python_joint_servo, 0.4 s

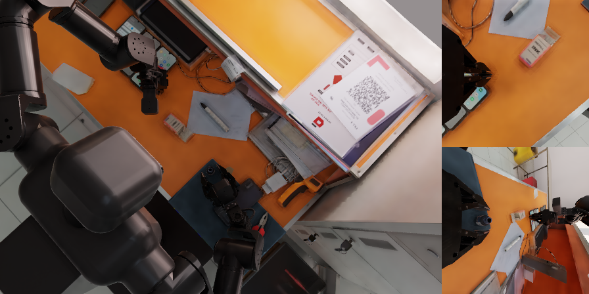R joints 25 -39 23 -116 -3 9 40, 257 -61 31, 22 84 -50, 97 -26 -1, 48. L joints -103 54 -152 -119 0 19 -39, 322 272 24, 0 -1 -100, -74 67 0, 7. Camera 173 -193 1317, 13 13 -98, 72 -69 0
right.servo_j([0.430, -0.681, 0.404, -2.030, -0.061, 0.155, 0.702])
right.gripper.move(0.048)
left.servo_j([-1.800, 0.936, -2.652, -2.076, 0.000, 0.330, -0.681])
left.gripper.move(0.007)

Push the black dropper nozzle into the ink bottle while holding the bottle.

right.servo_j([0.419, -0.669, 0.418, -2.012, -0.048, 0.149, 0.698])
right.gripper.move(0.047)
left.servo_j([-1.836, 1.007, -2.629, -2.034, 0.069, 0.170, -0.679])
left.gripper.move(0.000)
